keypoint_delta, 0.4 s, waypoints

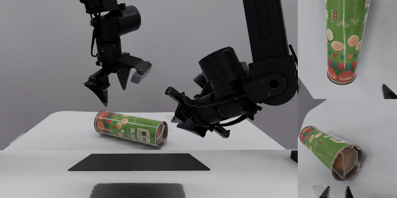R 65 184 530, -51 49 71, 77 62 13, 16. L -90 133 619, 4 96 29, -41 28 -87, 88. Camera 267, 0 23 97, 100 0 0

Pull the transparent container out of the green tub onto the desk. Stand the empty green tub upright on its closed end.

R497504496503503500495499498 L513503503482495496499507491
